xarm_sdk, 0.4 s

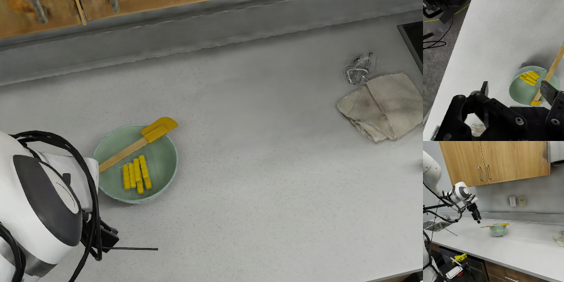R 434 240 212, 19 -20 -96, 59 81 -5, 88. Camera 190 14 970, 47 8 -88, 17 -99 0
arm.set_servo_cartesian([434.4, 240.4, 212.5, -176.7, 15.6, 144.8])
arm.set_gripper_position(850)

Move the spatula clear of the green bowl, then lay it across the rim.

arm.set_servo_cartesian([491.2, 321.6, 152.1, -179.8, 17.9, 134.9])
